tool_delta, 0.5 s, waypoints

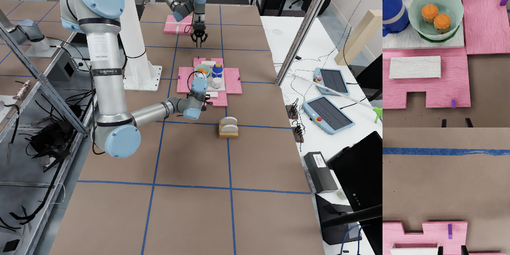R 44 901 823, 1 87 50, -100 0 3, 27. L 60 891 1377, 0 96 -26, -100 0 3, 27. Camera 1004, 0 83 56, 100 0 0

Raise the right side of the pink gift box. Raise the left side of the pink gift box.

R500500575500500500501 L499501576500500500499
